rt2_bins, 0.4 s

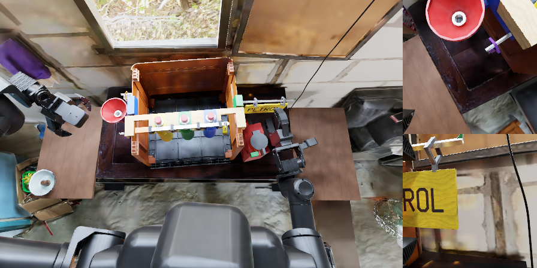R 498 -279 198, 97 23 -6, -8 7 -99, 94. L 408 433 307, -3 -2 -100, -87 50 2, 94. Camera 150 -1 1049, 28 1 -96, 0 -100 -1

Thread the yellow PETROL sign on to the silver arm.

0 92 120 131 128 128 128 0 128 128 128 128 128 128 0
